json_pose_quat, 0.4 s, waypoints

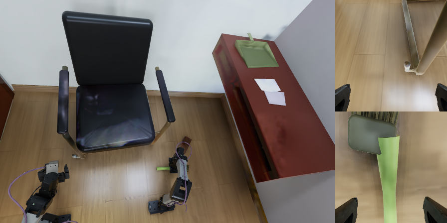R 254 -453 70, -1 0 -100, -100 7 1, 68. L 277 301 291, 82 4 -58, 4 -100 -1, 90. Camera 6 -2 1460, 46 -30 -84, -15 -95 26
{"right": {"position": [0.254, -0.453, 0.070], "rotation": [0.004, 0.681, -0.733, -0.006], "gripper": 0.068}, "left": {"position": [0.277, 0.301, 0.291], "rotation": [0.015, -0.888, -0.015, -0.459], "gripper": 0.090}}

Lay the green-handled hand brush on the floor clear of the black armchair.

{"right": {"position": [0.257, -0.453, 0.024], "rotation": [0.003, 0.681, -0.732, -0.006], "gripper": 0.066}}
